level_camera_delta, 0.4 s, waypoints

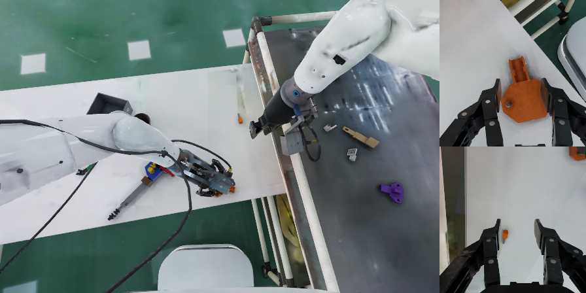R 160 627 256, -10 99 2, -94 -9 -33, 41. L 52 758 109, 50 86 -12, -43 13 -90, 49. Camera 809, 5 95 32, 100 -5 0

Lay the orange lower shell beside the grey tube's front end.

R500500500500500500501 L473495505493480518541
